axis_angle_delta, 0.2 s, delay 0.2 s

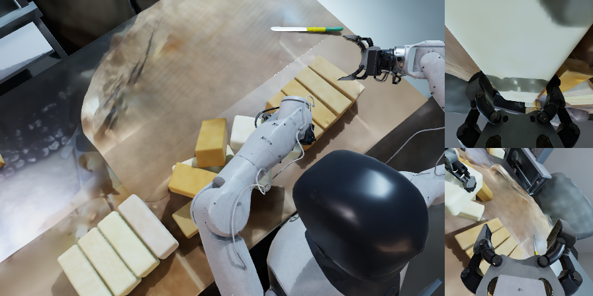R 403 -431 390, 74 63 -23, 63 -55 55, 120. L 382 -147 231, 22 0 -98, -64 76 -15, 109. Camera 158 218 1257, 26 -21 -94, -62 -78 0

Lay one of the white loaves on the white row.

right position: 0.0 0.0 0.0; rotation: -0.72 0.61 -0.33 0.1
left position: 0.1 0.1 0.4; rotation: -0.39 -0.90 -0.20 0.4; gripper: 6.8
